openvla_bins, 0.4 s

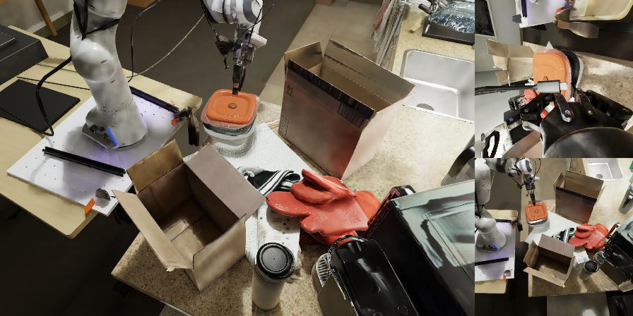R -5 -238 1118, -19 98 1, 14 1 99, 31. Camera 845, 0 -64 -77

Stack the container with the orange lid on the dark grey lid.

127 129 129 128 127 129 142
